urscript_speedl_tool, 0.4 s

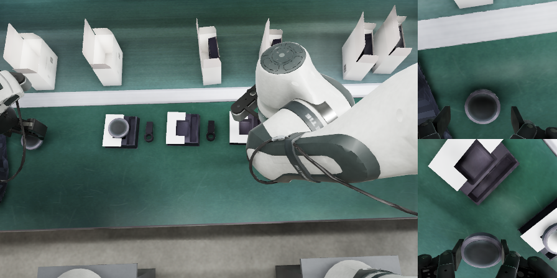R 173 793 219, 17 98 -14, 73 -3 68, 54. L -462 809 260, 0 100 0, 99 0 -11, 82. Camera 852, 0 96 29, 100 0 0

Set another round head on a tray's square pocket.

speedl(in_tool([0.164, 0.024, -0.028, -0.19, -0.07, -0.75]), a=5) # right
rq_move(156) # right
speedl(in_tool([0.000, 0.002, 0.001, 0.00, 0.01, 0.00]), a=5) # left
rq_move(22) # left
